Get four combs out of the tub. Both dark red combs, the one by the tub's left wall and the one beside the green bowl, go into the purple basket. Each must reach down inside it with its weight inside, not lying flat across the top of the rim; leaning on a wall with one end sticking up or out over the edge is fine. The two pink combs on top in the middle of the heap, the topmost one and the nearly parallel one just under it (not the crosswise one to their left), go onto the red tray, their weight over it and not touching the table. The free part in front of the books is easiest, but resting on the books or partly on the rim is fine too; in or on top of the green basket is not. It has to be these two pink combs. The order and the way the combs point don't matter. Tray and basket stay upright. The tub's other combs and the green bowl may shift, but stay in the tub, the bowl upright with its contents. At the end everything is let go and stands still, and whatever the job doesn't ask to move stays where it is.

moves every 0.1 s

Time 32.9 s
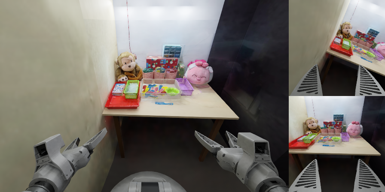C533 R572606331499535594600501500119e547566169 L442609331500536593594467512119e456565169 E500533

B504498502
B509496501
B513494501
B517492501
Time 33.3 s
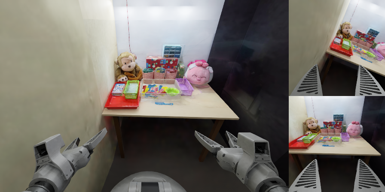C533 R572606332499535594600501500119e547566170 L442609331500536593594467512119e456565169 E500533

B519490501
B520490501
B520490502
B520490502
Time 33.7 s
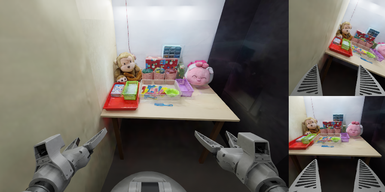C533 R574608336499535594600501501119e550568173 L444610334500536593594467513119e459566172 E500533

B520490501
B520490501
B520490501
B520490501
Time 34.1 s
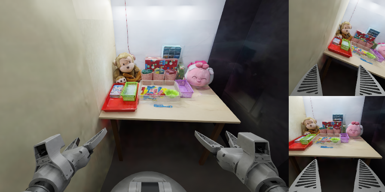C533 R571603335500535594600501500119e546562172 L441605334501536593594467512119e455561172 E500533

B520489501
B520489501
B520489502
B520490502
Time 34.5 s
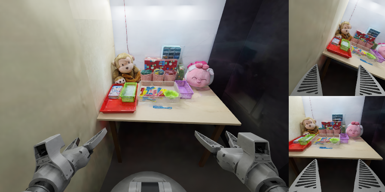C533 R572602336498535594600501501119e549562173 L442604334499536593594467513119e458560172 E500533

B520490501
B520490501
B520490501
B520490501
